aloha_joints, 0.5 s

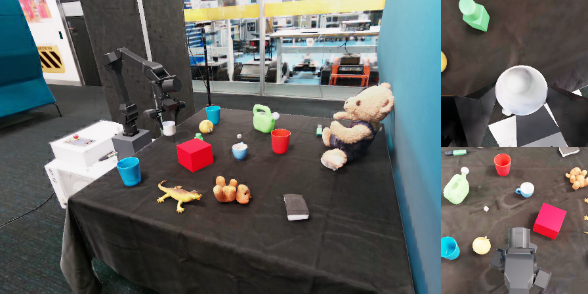R joints -2 83 59 -57 4 23, 273 -21 90, 15 -7 -99, -42 -91 0, 57. Camera 1005 -913 536, -42 79 -46, 90 44 -7
[-0.040, 1.450, 1.033, -0.996, 0.062, 0.394, 0.67]

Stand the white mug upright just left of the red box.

[-0.042, 1.494, 1.126, -1.044, 0.067, 0.429, 0.19]
